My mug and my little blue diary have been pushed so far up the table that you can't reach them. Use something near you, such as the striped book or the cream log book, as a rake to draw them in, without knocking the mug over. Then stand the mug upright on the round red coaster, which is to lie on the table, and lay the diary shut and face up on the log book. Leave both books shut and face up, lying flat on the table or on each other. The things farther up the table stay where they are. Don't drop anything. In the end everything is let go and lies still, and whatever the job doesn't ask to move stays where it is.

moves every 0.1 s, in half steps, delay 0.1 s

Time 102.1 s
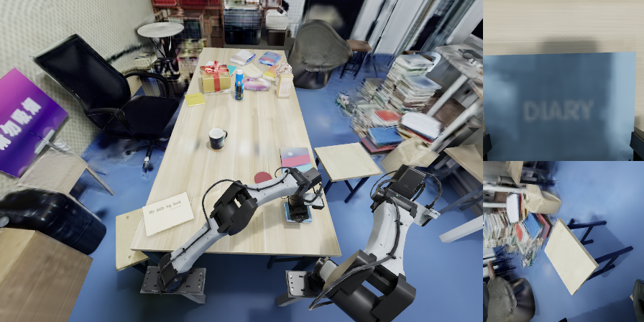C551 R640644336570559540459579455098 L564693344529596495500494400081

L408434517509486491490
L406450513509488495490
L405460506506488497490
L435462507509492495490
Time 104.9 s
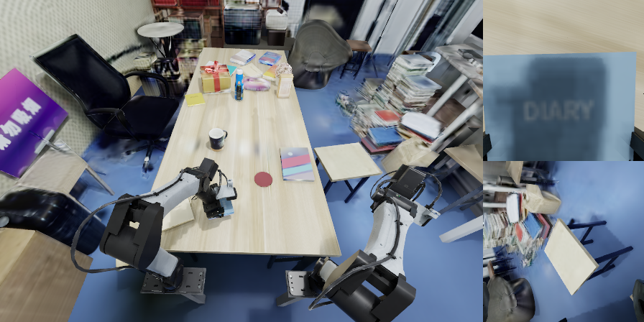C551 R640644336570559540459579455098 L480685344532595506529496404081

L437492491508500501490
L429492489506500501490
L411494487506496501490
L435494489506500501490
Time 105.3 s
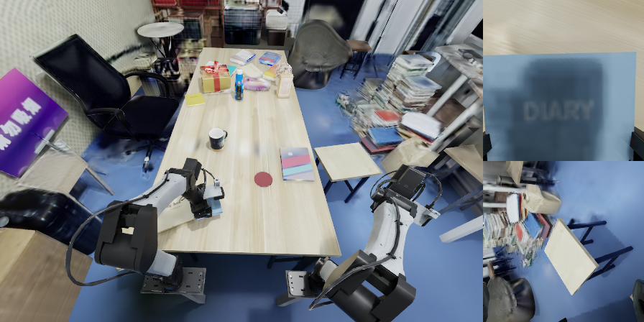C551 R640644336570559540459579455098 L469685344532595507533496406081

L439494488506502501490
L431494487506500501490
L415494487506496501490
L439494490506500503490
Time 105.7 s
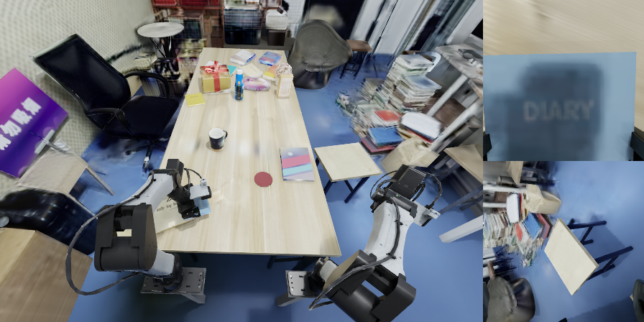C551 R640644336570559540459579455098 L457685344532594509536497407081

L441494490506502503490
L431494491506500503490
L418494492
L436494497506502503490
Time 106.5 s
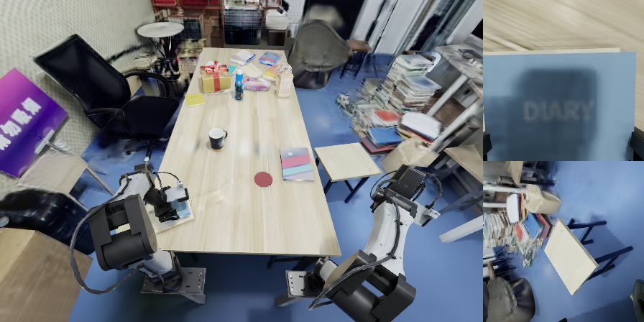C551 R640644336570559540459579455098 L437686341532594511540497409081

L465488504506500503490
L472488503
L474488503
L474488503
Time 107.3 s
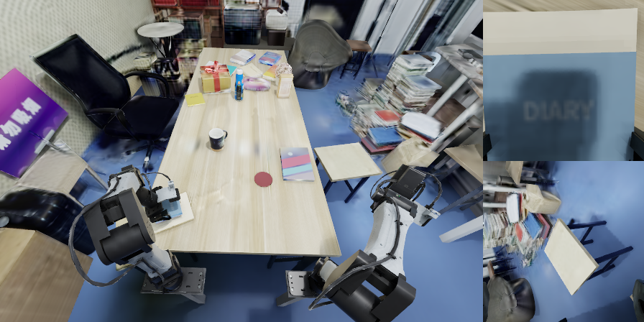C551 R640644336570559540459579455098 L429686341531594512541498409081

L490490503
L492490503
L492490503
L494490503
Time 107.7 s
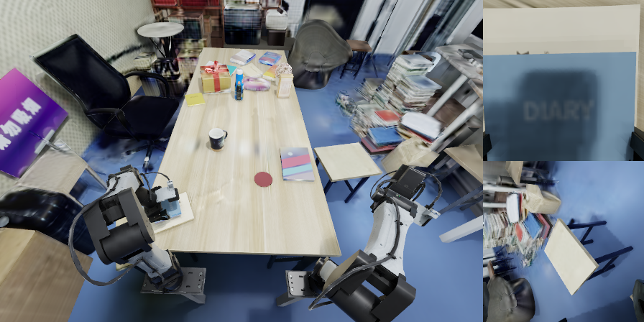C551 R640644336570559540459579455098 L428686341531594512541498409081

L494492501
L496494500
L498496500
L500496502
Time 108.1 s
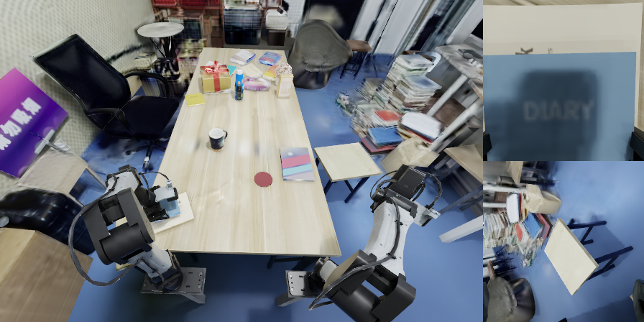C551 R640644336570559540459579455098 L428686341531594512541498409081

L500496500
L500496500
L500496500
hold
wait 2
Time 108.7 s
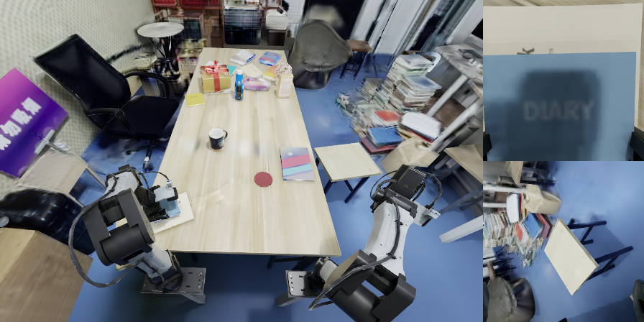C551 R640644336570559540459579455098 L428685341531594513541499409081

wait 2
L500512500
L500520500
L502526498
L505526494
L507532487494500497490
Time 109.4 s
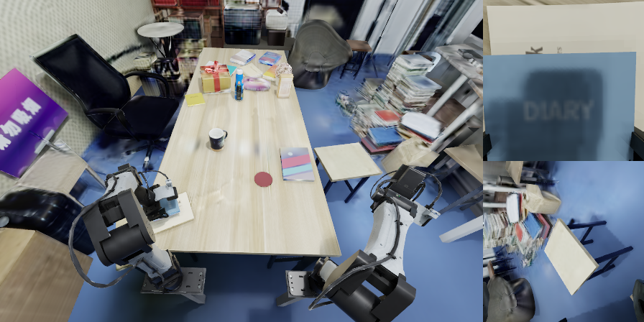C551 R640644336570559540459579455098 L427685343529594515541502409081

L510538485492500495490
L510542485492500495490
L510542485490500495490
L512542483490500495490
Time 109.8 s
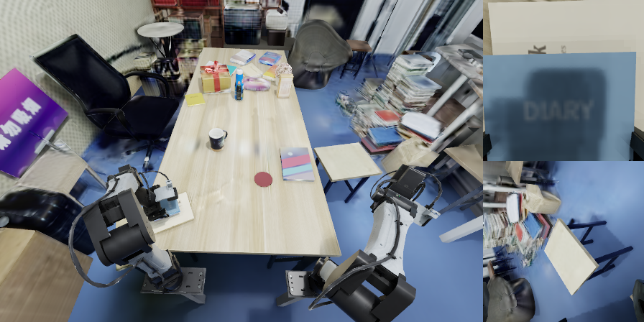C551 R640644336570559540459579455098 L426687343528594517541504409081

L512538481491500493490
L512534481489500493490
L512530483490500495490
L510528483490500495490
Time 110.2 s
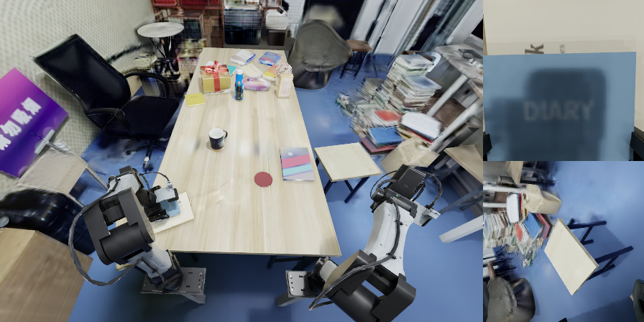C551 R640644336570559540459579455098 L427688343529594517541504409081

L510528483490500495490
L510528483490500495490
L507522487492500495490
L505514492
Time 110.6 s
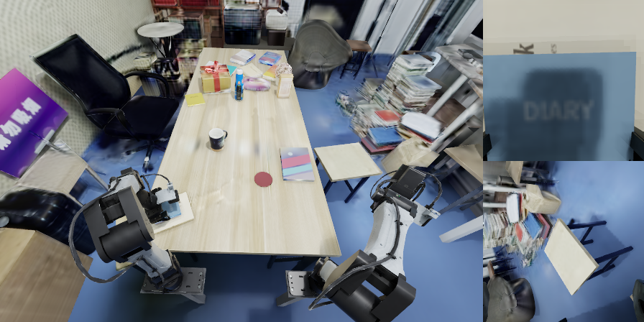C551 R640644336570559540459579455098 L427690342530594514541500409081

L502506498
hold
hold
hold
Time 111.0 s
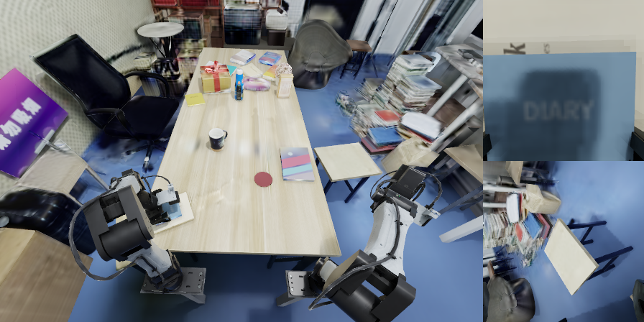C551 R640644336570559540459579455098 L428692341531594513541499409081

hold
L500500500500500500518
L500500500500500500518
L500500500500500500515
hold
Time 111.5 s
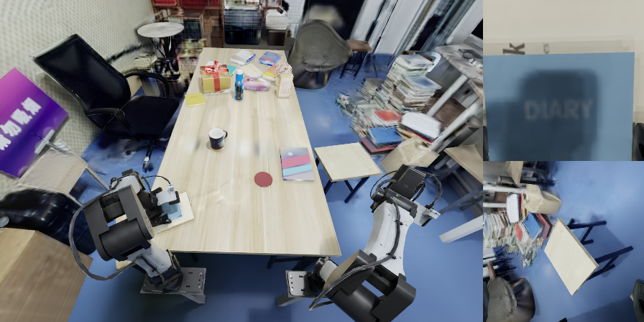C551 R640644336570559540459579455098 L428692341531594513541499409098

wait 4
L500492504
L497484508
L497454512
L494422516
L497404546510496501500
L507400571516490500500
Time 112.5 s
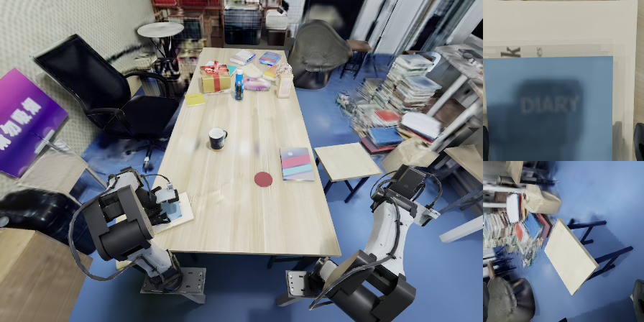C551 R640644336570559540459579455098 L428687340533594509541494409098

L519420588519486496500
L531444592517482490500
L535464592514480485500
L527476571509482487500
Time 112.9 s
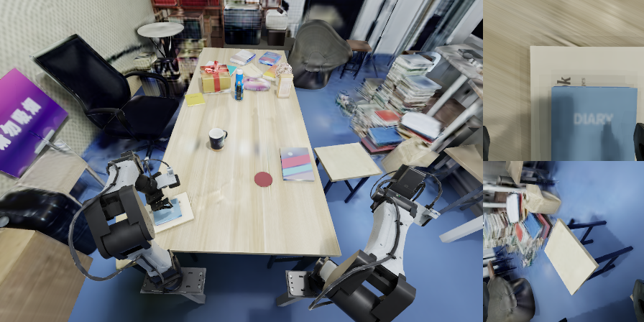C551 R640644336570559540459579455098 L431677352534592518545501411098

L529476573509482487500
L530472581511482487500
L535470594512480485500
L529474571507484487500
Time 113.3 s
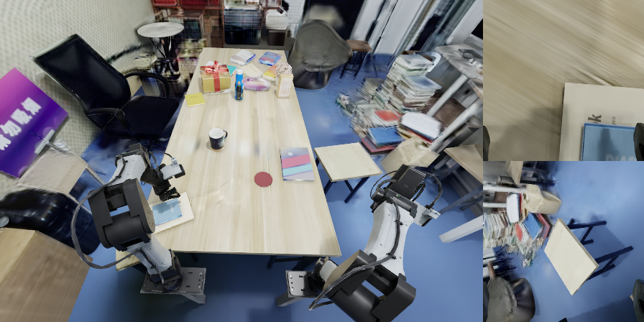C551 R640644336570559540459579455098 L435676363538589525551503414098

L529472571508482485500
L530470581510482485500
L537468594512482483500
L531472572507484487500
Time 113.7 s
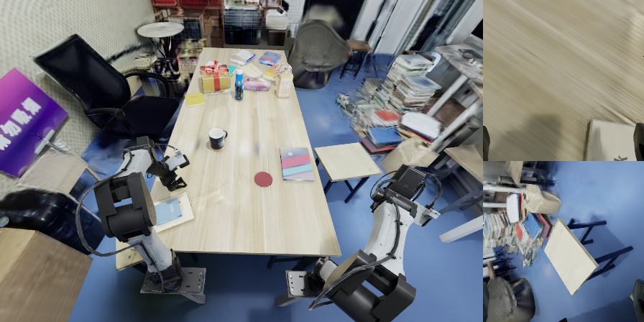C551 R640644336570559540459579455098 L439675375541586532557503418098

L531474570508484485500
L532470580510482485500
L537468592512482483500
L531472570508484485500
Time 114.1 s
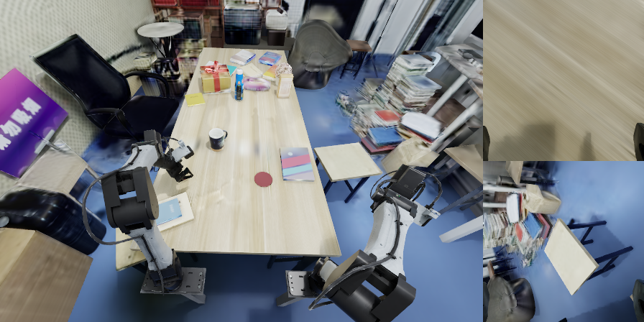C551 R640644336570559540459579455098 L443673386543581539563504423098

L531474570508484485500
L532472580508482485500
L539468592510482483500
L531472570507486487500
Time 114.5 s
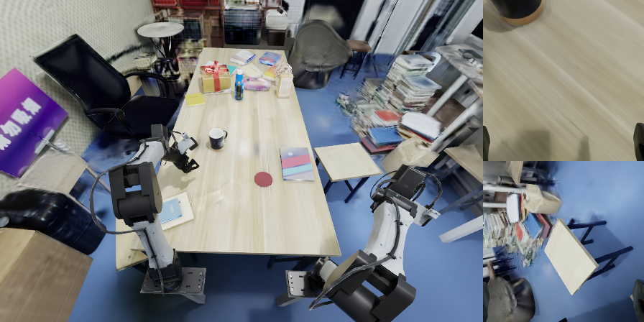C551 R640644336570559540459579455098 L448672398545577546569504427098

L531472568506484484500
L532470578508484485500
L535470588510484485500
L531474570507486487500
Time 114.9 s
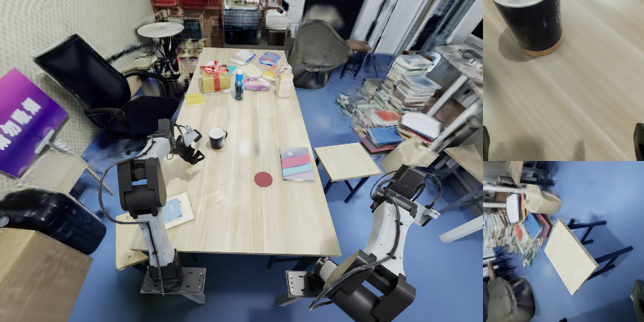C551 R640644336570559540459579455098 L452670409546572552574502432098

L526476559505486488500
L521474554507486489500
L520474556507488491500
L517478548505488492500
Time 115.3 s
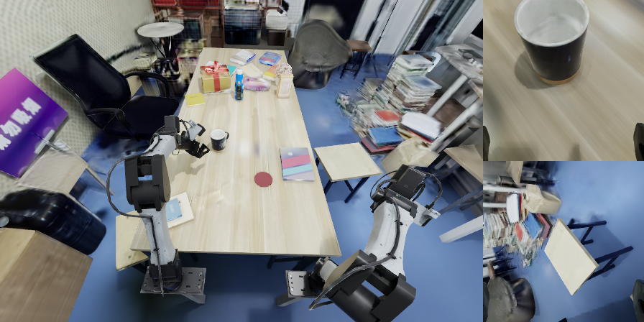C551 R640644336570559540459579455098 L456669417547567557577500436098

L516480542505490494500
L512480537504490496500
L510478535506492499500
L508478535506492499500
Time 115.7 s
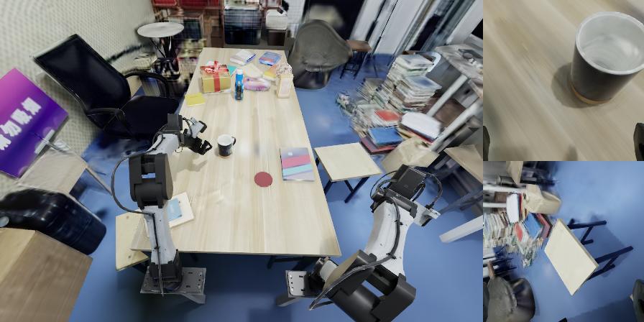C551 R640644336570559540459579455098 L458669422548565559579497439098

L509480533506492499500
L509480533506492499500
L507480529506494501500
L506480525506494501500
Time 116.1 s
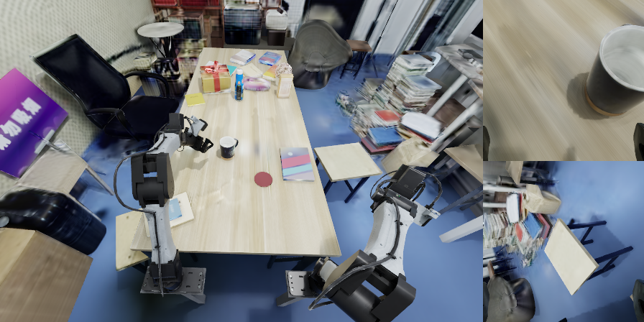C551 R640644336570559540459579455098 L459669424548564560580496440098

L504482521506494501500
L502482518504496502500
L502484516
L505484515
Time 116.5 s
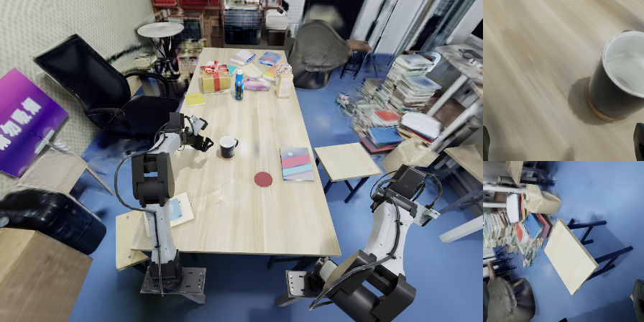C551 R640644336570559540459579455098 L459668425548563561580497441098

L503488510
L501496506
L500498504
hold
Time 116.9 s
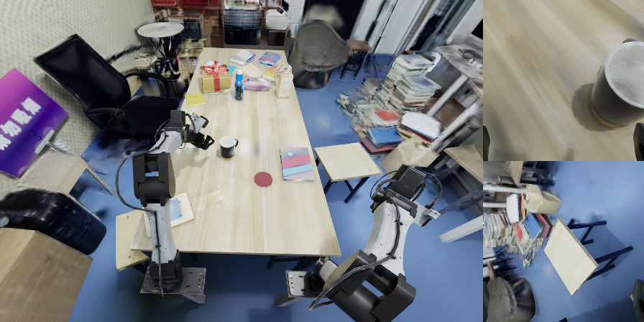C551 R640644336570559540459579455098 L460666427546563563581499441098

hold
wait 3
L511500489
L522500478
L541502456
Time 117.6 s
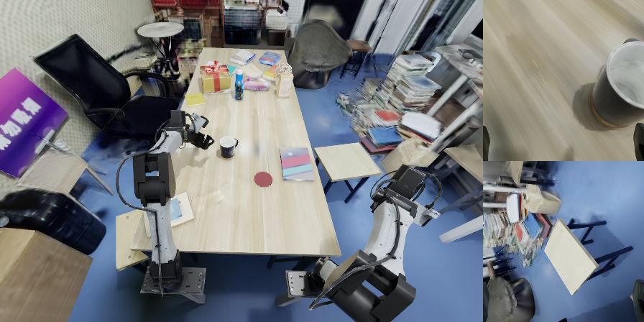C551 R640644336570559540459579455098 L461667427546563563581499442098

L555498435
L546476440
L546458442508498499500
L546462440508498499500
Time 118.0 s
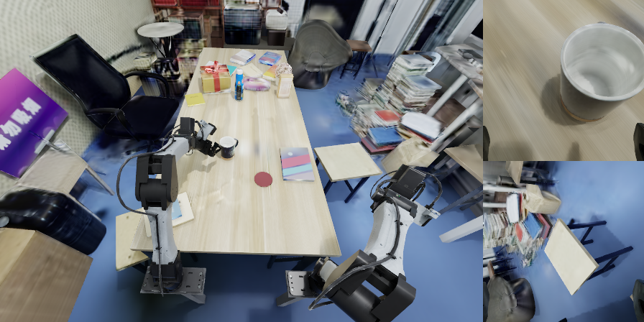C551 R640644336570559540459579455098 L469671420547565560580497440098

L536476443
L537496476
L535512508
L535530528
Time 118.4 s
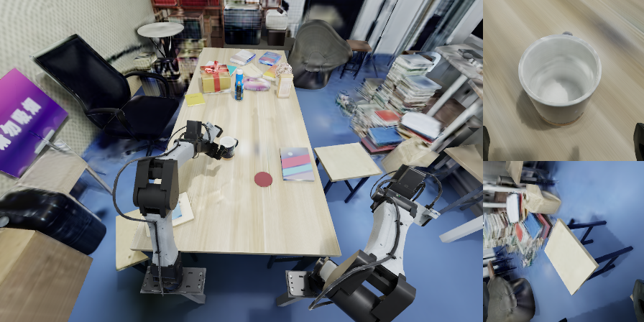C551 R640644336570559540459579455098 L477668415548563562580498440098

L536550538
L521544532
L515528532
L513512533504496498500
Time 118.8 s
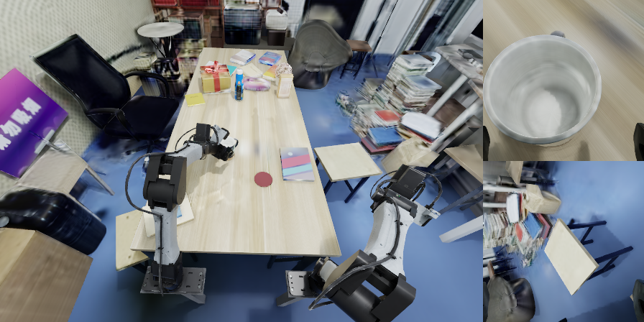C551 R640644336570559540459579455098 L483677419547564560580497440098

L516508536506496499500
L515514526
L510512517
L504508519
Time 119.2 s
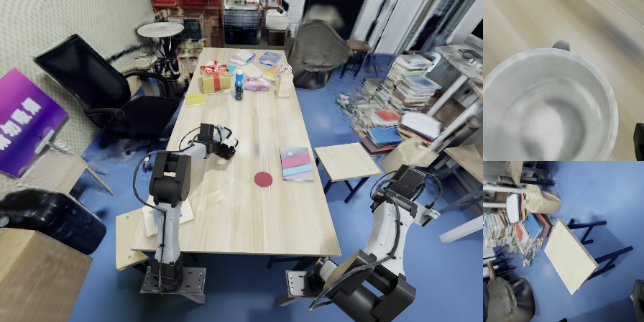C551 R640644336570559540459579455098 L486680424547564561581497441098

L500502520
L500504520
L498506518
L500506518
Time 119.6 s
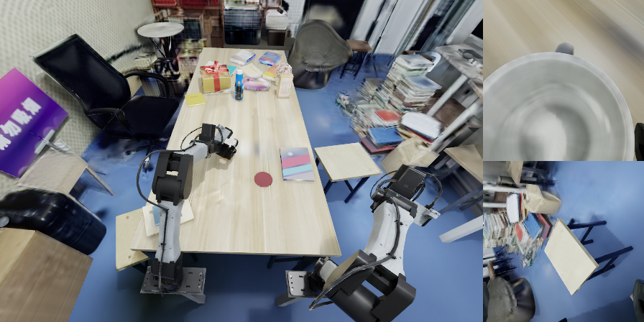C551 R640644336570559540459579455098 L487682426547564561581497441098

L500504516
L499500512
L497498508
L497496506
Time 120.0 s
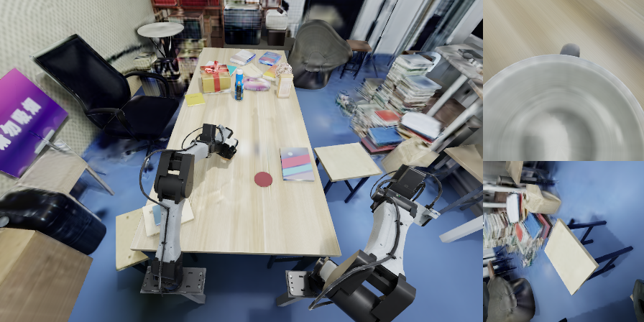C551 R640644336570559540459579455098 L487683428547564561581497441098

L497494506
L497494506
L497496506
L497496506
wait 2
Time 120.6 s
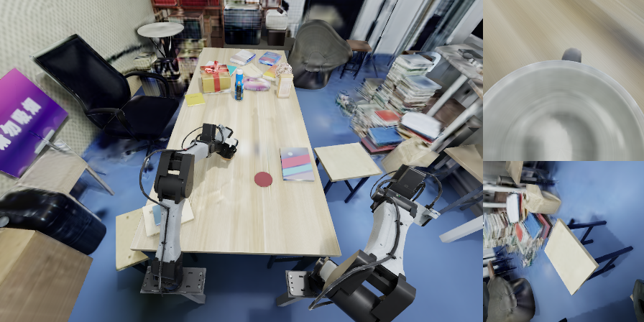C551 R640644336570559540459579455098 L487682428547563562581498441098

hold
hold
L498500500500500500460
L498500500500500500460
L498500500500500500460
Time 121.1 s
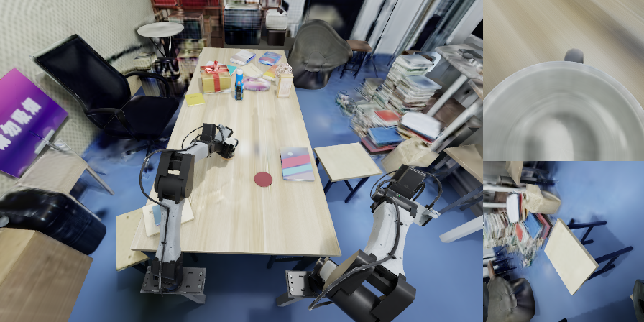C551 R640644336570559540459579455098 L487682428546563562581498442078

L498500500500500500460
L500490500500500500460
L500478500
L504444496
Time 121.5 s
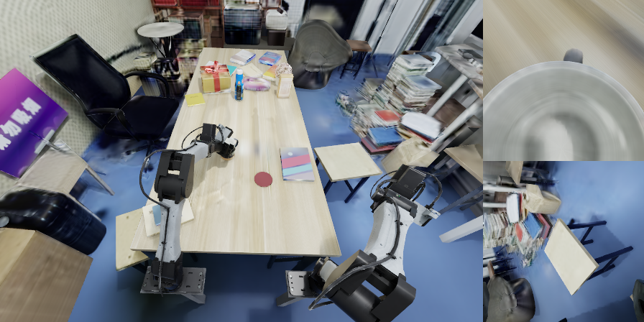C551 R640644336570559540459579455098 L487682428546563562581498442079

L509410493
L528400479506502499490
L550388467512504497490
L558384462515506495490
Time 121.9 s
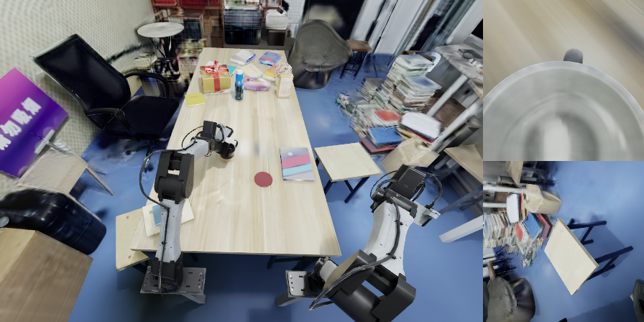C551 R640644336570559540459579455098 L487682426544568558582496442079

L569390451515506493490
L566408442515504493490
L560428444511502493490
L541436458511502495490
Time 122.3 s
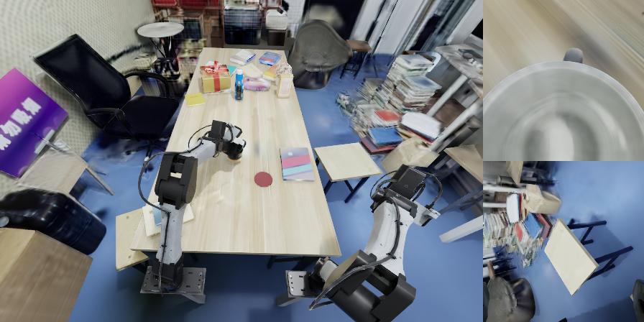C551 R640644336570559540459579455098 L498676420547567558580497439079

L532436465511500495490
L525430470513500495490
L525424470515500493490
L529422473515500493490
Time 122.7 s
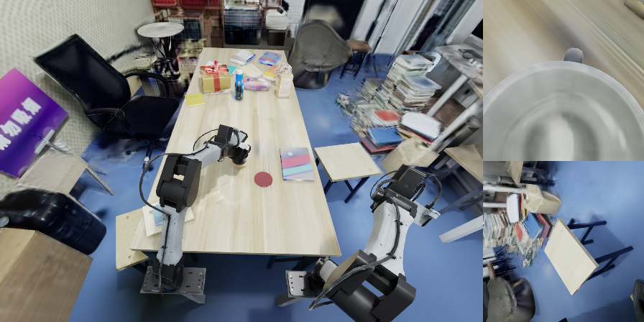C551 R640644336570559540459579455098 L504678415546569556579496439079

L527424475515500493490
L520426478513500493490
L516428480513500493490
L514428479513500493490
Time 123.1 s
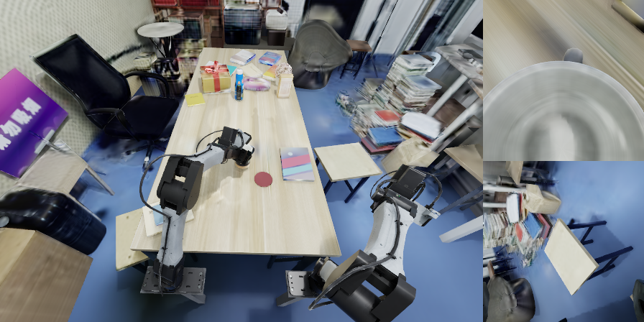C551 R640644336570559540459579455098 L508677412547568556579496439079

L516428480515502493490
L516428482515502493490
L512426483515502493490
L507426487513500493490
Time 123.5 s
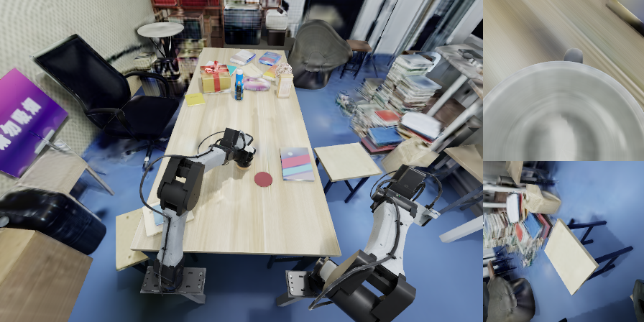C551 R640644336570559540459579455098 L509678410547568556579497438079

L505426490513500491490
L503426490515500491490
L505426490515502493490
L505426490513502493490
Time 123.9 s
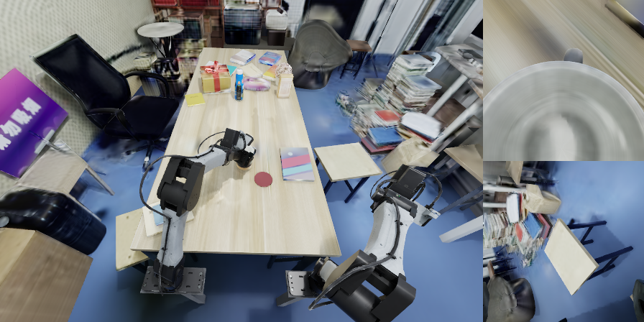C551 R640644336570559540459579455098 L509678410547568557579496439079

L505430492513502493490
L505446494511502495490
L503470494504502496490
L502494496
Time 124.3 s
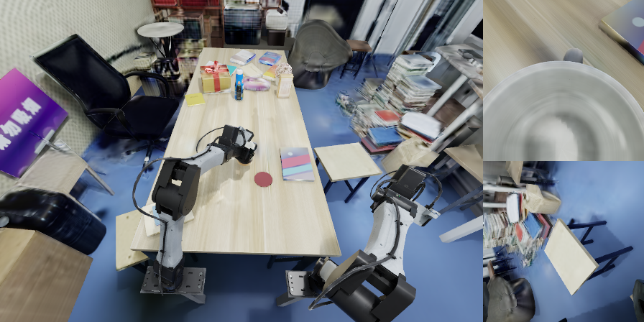C551 R640644336570559540459579455098 L510668409549563561579498438079

L502506498
L502508498
L502506498
L502506498
L500506500
L500506500
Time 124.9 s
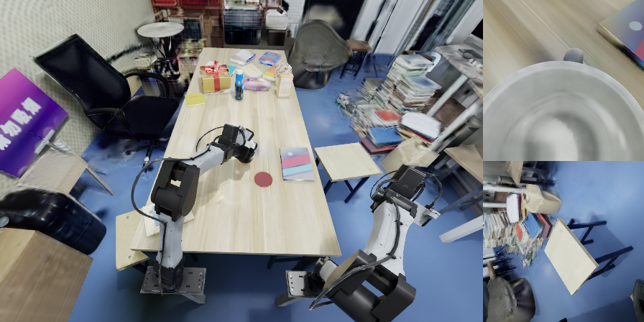C551 R640644336570559540459579455098 L510668409549563560578498438079

L500506500
L498506500
L498506500
L511510489
L526512481
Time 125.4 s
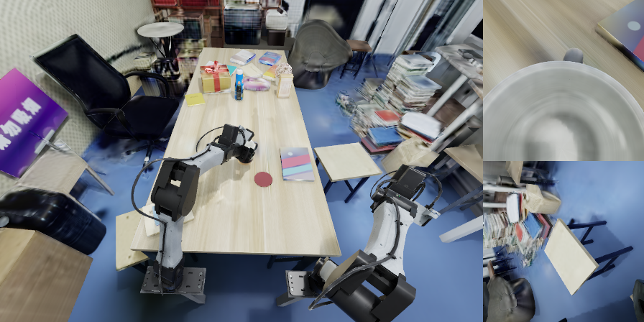C551 R640644336570559540459579455098 L510668409550563560578497438079

L546514463
L559510454
L550504459504496500490
L546494461506492501490
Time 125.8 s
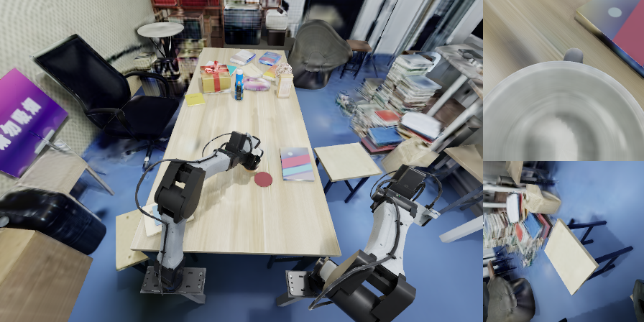C551 R640644336570559540459579455098 L519674401551565556576496435079

L544484464508490499490
L537480472508490499490
L535484473508490499490
L526490479508490499490
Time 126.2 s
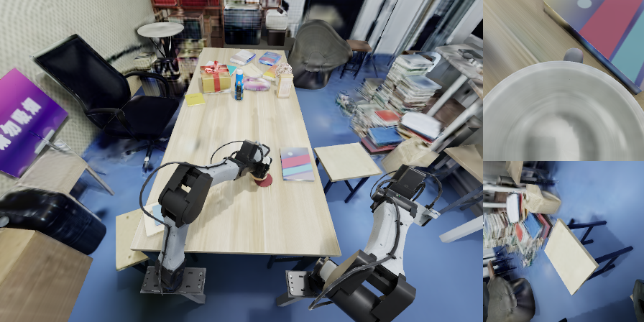C551 R640644336570559540459579455098 L528677393552565555575495434079

L520492484508488501490
L515490488506490501490
L506484499508490501490
L499490506508490499490
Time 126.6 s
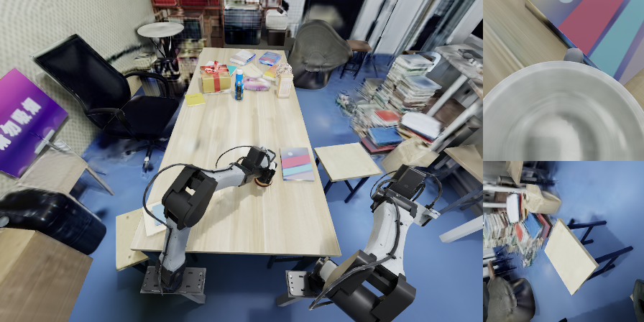C551 R640644336570559540459579455098 L534679388552565556576495435079

L493496511508492501490
L491502511506492501490
L491508509506492503490
L491514509504494502490
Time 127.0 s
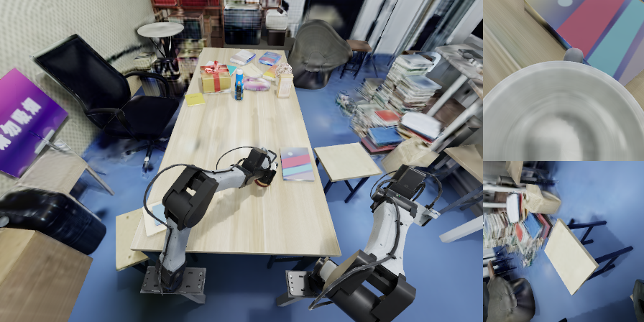C551 R640644336570559540459579455098 L534679388552563557576495436079

L491518507504494504490
L493520507504494504490
L493518507502494504490
L493516507502494504490
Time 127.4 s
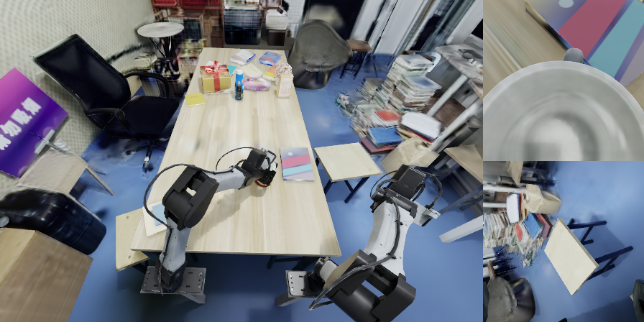C551 R640644336570559540459579455098 L534679388552562558577496436079

L493516507502494504490
L493516507502494504490
L493516507502494504490
L493518505500496504490
L496518504
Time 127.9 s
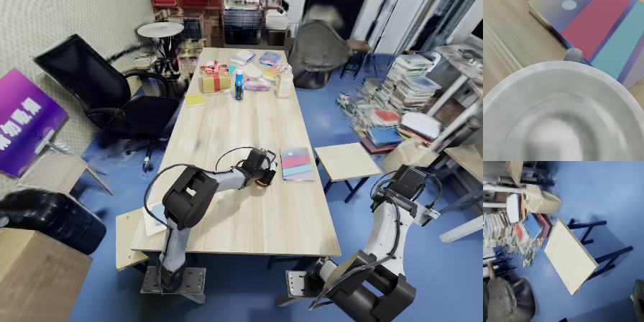C551 R640644336570559540459579455098 L534679389551562560577497437079

L498516502
L498510502
hold
hold
